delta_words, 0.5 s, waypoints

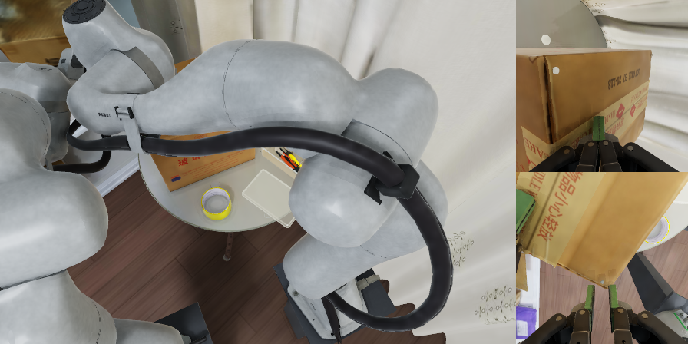R -262 747 476, 0 100 -1, 84 -1 -54, 20. L -275 771 603, 70 60 39, 52 -80 29, 0. Camera 1055, 0 89 45, 100 0 0

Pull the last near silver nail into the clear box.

R right 1 down 8 away 1 tipaway 0 open 1 L left 2 down 15 near 3 tipnear 1 tipleft 1 open 1
